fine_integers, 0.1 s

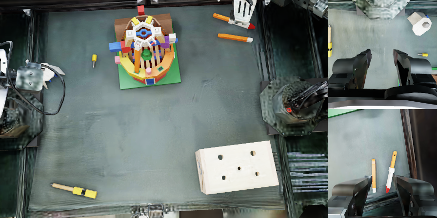R 295 -279 141, 18 11 -98, 96 -22 15, 37. L 4 326 273, 1 0 -100, 100 1 1, 37. Camera -191 -26 901, 23 -2 -97, -5 -100 0
29543,-27906,14143,24105,19504,3294,3709,426,32647,27324,22056,22314,90,3657

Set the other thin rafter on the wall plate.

28511,-29903,11344,24309,19674,1560,3746,420,32642,27327,22044,22331,75,3776
